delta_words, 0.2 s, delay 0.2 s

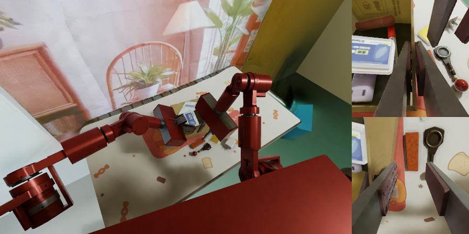R 112 598 380, -21 98 6, 51 16 -84, 31. L 71 599 410, 74 61 30, 34 6 -94, 4. Base. Head -17 52. Camera 692, 0 79 62, 100 0 0

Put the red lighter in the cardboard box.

R left 5 down 21 tipnear 2 tipleft 2 close 1 L left 4 away 3 tipaway 0 close 4 B500500500 E500500
